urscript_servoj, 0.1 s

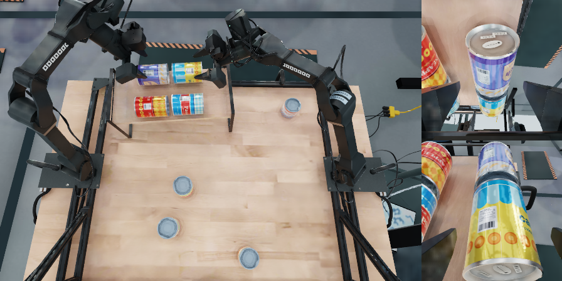R joints -42 130 119 -26 -40 -27, 322 62 211, -7 88 -46, 100 8 1, 79. L joints 66 101 102 -76 26 56, 306 232 234, 4 -49 -87, 100 9 -1, 79. Camera -173 21 899, 33 -1 -95, 1 -100 1
servoj([-0.7288, 2.2755, 2.0721, -0.4477, -0.6919, -0.4636]) # right
rq_move(3) # right
servoj([1.1576, 1.7616, 1.7885, -1.3258, 0.4469, 0.9793]) # left
rq_move(1) # left

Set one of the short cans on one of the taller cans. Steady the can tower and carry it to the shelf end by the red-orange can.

servoj([-0.7363, 2.2619, 2.0823, -0.4803, -0.6986, -0.4743]) # right
rq_move(0) # right
rq_move(0) # left
